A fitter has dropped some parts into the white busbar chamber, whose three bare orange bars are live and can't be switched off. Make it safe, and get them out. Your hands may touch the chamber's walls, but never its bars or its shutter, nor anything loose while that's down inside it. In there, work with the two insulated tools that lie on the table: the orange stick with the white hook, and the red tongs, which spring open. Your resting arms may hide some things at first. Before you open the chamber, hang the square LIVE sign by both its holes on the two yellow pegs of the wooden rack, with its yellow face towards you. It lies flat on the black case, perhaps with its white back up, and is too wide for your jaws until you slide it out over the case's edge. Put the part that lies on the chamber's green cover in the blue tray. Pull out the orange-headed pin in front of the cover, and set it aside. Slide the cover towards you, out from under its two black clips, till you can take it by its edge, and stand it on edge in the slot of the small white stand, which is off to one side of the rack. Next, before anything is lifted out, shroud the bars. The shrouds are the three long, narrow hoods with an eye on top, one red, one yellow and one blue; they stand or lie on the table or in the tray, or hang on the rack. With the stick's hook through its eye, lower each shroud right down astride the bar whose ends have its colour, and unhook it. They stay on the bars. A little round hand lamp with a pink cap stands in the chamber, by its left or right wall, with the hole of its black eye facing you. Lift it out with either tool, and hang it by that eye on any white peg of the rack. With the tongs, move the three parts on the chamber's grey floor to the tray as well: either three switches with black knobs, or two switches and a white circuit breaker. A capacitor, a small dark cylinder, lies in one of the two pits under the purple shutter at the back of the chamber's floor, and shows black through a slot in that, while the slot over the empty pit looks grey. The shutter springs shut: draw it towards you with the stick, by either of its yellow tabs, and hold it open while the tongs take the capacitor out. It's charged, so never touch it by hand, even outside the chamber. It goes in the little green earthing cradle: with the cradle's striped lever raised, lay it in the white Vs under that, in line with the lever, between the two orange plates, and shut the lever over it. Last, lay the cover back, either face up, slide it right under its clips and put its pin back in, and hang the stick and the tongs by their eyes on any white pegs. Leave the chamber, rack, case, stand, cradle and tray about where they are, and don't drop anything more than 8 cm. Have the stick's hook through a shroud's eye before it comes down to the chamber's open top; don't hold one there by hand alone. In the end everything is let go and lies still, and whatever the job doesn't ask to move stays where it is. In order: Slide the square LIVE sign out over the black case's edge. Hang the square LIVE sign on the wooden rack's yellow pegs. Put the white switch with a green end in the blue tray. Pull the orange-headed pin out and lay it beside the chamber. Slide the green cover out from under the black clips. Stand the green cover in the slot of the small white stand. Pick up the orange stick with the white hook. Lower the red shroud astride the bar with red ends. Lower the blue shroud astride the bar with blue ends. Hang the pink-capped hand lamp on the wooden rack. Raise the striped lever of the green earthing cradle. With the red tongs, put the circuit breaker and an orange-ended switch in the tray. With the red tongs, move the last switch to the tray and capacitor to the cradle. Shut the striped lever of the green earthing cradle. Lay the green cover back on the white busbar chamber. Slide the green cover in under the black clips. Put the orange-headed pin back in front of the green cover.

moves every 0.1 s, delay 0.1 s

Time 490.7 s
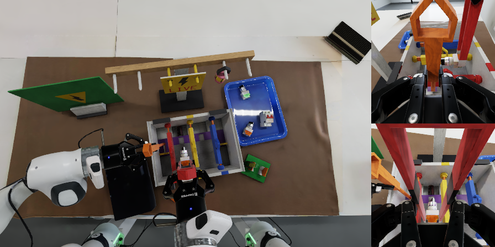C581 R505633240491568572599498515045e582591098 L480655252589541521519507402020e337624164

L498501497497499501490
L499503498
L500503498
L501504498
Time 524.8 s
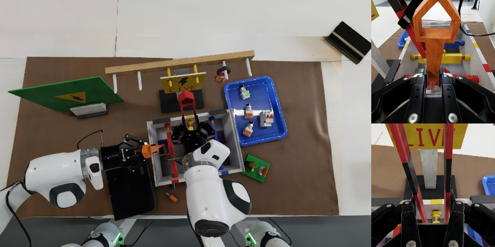C581 R509647278490564576599500514045e573584132 L480655251588542520521504402020e337622163

R500488500
R500489500
R500489500
R500489500
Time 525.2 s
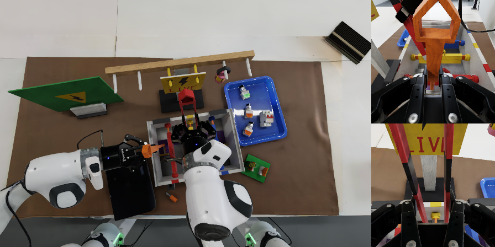C581 R509643278490564577599499514045e574584131 L480655251588542520521504402020e337622163

R500489500
R499489500
R498488499
R498488499
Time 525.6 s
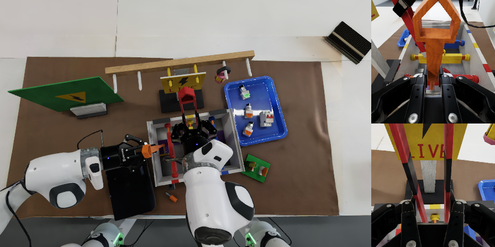C581 R509639278491563577599499513045e575584131 L480655251588542520521504402020e337622163

R497487499
R497487499
R495488499
R493489498
